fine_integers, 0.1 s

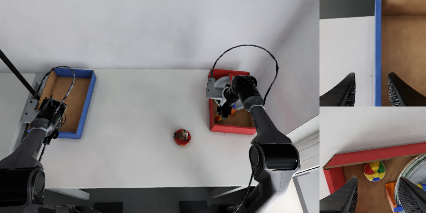R 407 -280 106, 10 1 -100, 97 -22 9, 49. L 295 394 99, 3 40 -92, 100 -4 1, 40. Camera -3 1 850, 48 -3 -87, 1 -100 3
40706,-28016,10562,24119,19261,1289,4884,29482,39360,9928,-20435,-19597,-4432,3971

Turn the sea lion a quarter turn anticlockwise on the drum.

39487,-26052,11678,26116,16669,1601,4849,29506,39357,9945,-20440,-19612,-4457,4005
